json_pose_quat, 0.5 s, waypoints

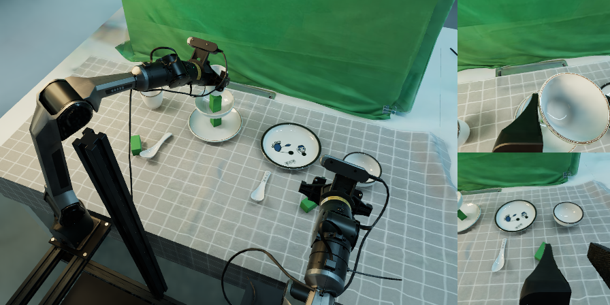R 232 -284 218, 81 4 -58, 1 -100 -6, 48. L 485 115 208, 77 -13 -62, -16 -99 1, 73. Camera -255 -230 875, 58 23 -78, 38 -92 0
{"right": {"position": [0.232, -0.284, 0.218], "rotation": [0.028, -0.888, 0.008, -0.458], "gripper": 0.048}, "left": {"position": [0.485, 0.115, 0.208], "rotation": [0.038, 0.898, -0.069, 0.433], "gripper": 0.073}}

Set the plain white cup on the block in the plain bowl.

{"right": {"position": [0.232, -0.285, 0.218], "rotation": [0.028, -0.888, 0.009, -0.459], "gripper": 0.049}, "left": {"position": [0.484, 0.116, 0.200], "rotation": [0.035, 0.902, -0.068, 0.424], "gripper": 0.032}}
